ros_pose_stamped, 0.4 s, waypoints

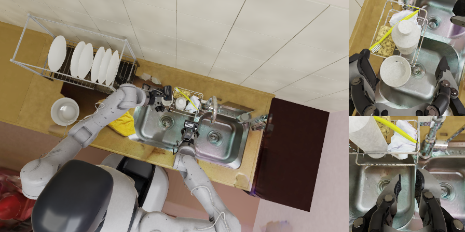R 457 -239 180, 81 13 -58, 14 -99 -3, 21. L 516 -87 236, 31 -69 -65, -91 -42 1, 95. Camera 337 -190 1379, 10 5 -99, 38 -92 0
right_pose: {position: {x: 0.4571, y: -0.2385, z: 0.1799}, orientation: {x: -0.886, y: -0.056, z: -0.458, w: 0.046}}
right_gripper: {position: 0.0213}
left_pose: {position: {x: 0.5162, y: -0.0874, z: 0.2360}, orientation: {x: 0.766, y: -0.489, z: 0.348, w: 0.230}}
left_gripper: {position: 0.0950}

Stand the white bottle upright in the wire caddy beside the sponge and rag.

right_pose: {position: {x: 0.4572, y: -0.2385, z: 0.1799}, orientation: {x: -0.886, y: -0.056, z: -0.458, w: 0.046}}
right_gripper: {position: 0.0221}
left_pose: {position: {x: 0.5160, y: -0.0841, z: 0.2406}, orientation: {x: 0.765, y: -0.488, z: 0.351, w: 0.230}}
left_gripper: {position: 0.0956}
